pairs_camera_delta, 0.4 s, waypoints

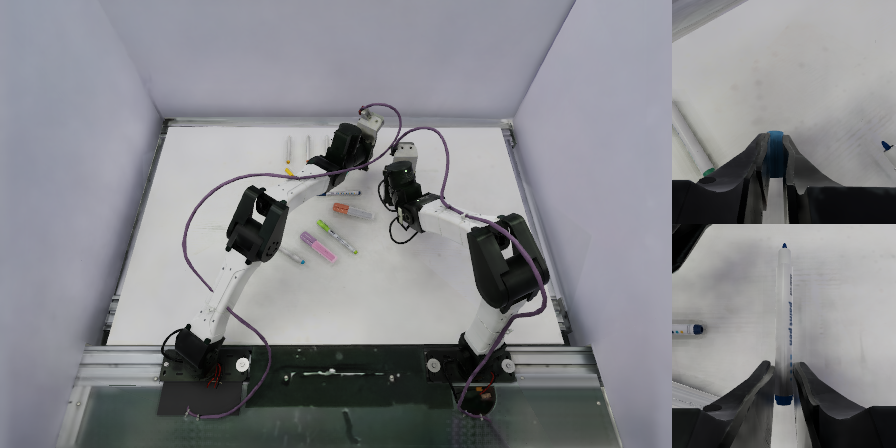R 157 -98 1056, -2 -45 89, 100 -1 1, 11. L 94 -207 1127, 53 -44 73, 82 50 -30, 11. Camera 954, 1 -50 -87

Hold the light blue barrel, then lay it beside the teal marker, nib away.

R: position x=+0 y=+0 z=+0 grip=-11 | L: position x=+0 y=+36 z=+50 rotation rx=-3.3 ry=-2.8 rz=+1.6 grip=-11
